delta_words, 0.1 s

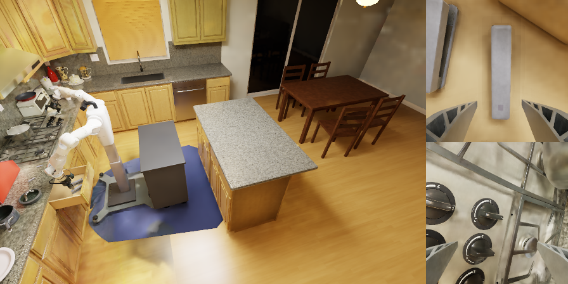R -1892 1302 2093, -47 80 -36, -68 -59 -43, 85. L -1323 1583 1238, 8 99 10, 77 1 -64, 46. Camera 1444, 0 64 77, 100 0 0

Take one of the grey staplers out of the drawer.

L right 6 down 5 away 5 tipaway 0 close 1
